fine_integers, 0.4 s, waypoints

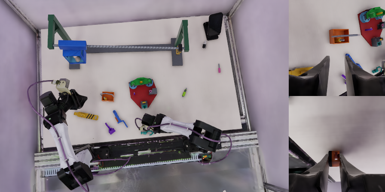R 111 -142 12, -1 -17 -99, 99 -13 1, 18. L 290 294 186, 63 -48 -61, -19 -86 48, 25. Camera 40 21 1391, 19 -3 -98, -10 -99 1
11132,-14152,1197,22702,19867,-1845,1838,29039,29379,18551,24234,-4,9413,2486

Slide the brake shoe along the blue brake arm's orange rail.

11657,-14266,6365,23506,19099,-269,0,28965,29295,18521,24170,-62,9381,2519
